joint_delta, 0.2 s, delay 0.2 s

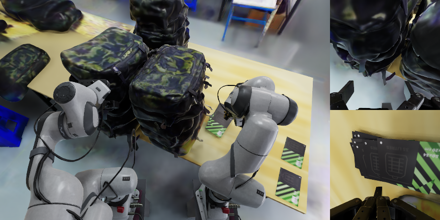R joints -25 34 8 -122 108 169 -1, 552 -431 128, 50 10 -86, -72 59 -35, 0. L joints 4 -63 6 -162 1 125 7, 345 298 520, 44 -3 -90, 0 -100 3, 88. Camera -126 1 1250, 53 1 -85, 1 -100 -1

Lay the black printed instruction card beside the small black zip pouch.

R495480510474487515515500 L500500500500500500500501
